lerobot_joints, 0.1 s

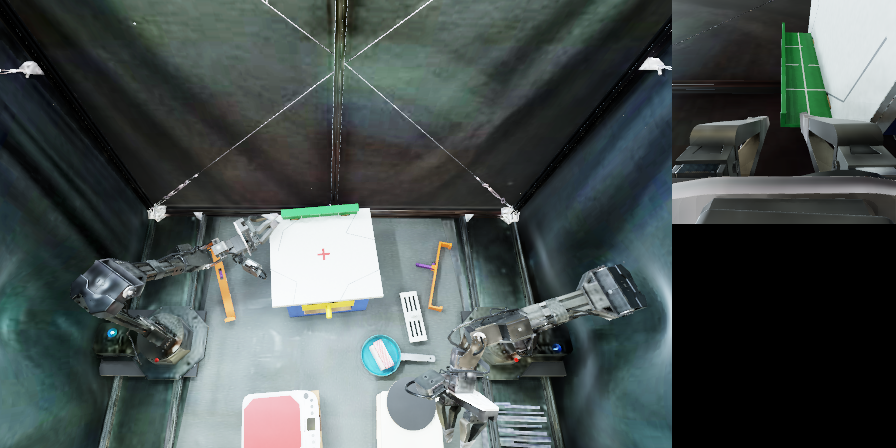R joints 16 -31 38 66 60 -25, -248 -242 305, -88 19 -42, -47 -40 79, 34. L joints 56 -2 58 30 -59 74, 300 168 210, 51 -86 0, 0 0 -100, 27. Camera -223 18 1238, 45 -2 -90, 0 -100 2
{"right_j1.pos": 15.8, "right_j2.pos": -31.4, "right_j3.pos": 38.2, "right_j4.pos": 65.8, "right_j5.pos": 60.0, "right_j6.pos": -24.5, "right_grip.pos": 55, "left_j1.pos": 56.5, "left_j2.pos": -2.3, "left_j3.pos": 57.6, "left_j4.pos": 30.4, "left_j5.pos": -59.4, "left_j6.pos": 73.9, "left_grip.pos": 44}

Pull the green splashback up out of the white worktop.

{"right_j1.pos": 15.9, "right_j2.pos": -31.1, "right_j3.pos": 37.9, "right_j4.pos": 65.8, "right_j5.pos": 60.0, "right_j6.pos": -24.3, "right_grip.pos": 56, "left_j1.pos": 55.5, "left_j2.pos": -0.6, "left_j3.pos": 55.5, "left_j4.pos": 29.6, "left_j5.pos": -58.8, "left_j6.pos": 74.0, "left_grip.pos": 43}
